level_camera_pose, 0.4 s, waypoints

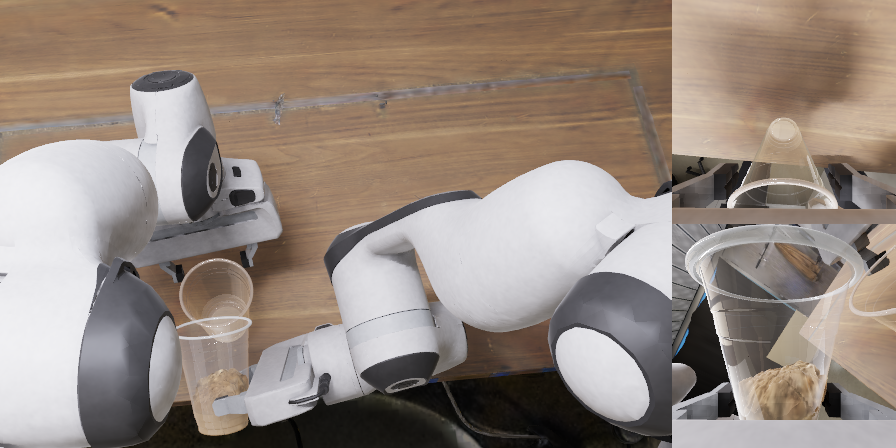R -128 990 245, -96 17 -22, 2 84 54, 70. L -164 1026 425, 10 90 -42, 97 0 23, 78. Camera 1145, 0 90 43, 100 0 0
R468748311404517478502584554070 L459756356510590458597500523078

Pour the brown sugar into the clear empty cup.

R469747311404517478502584554070
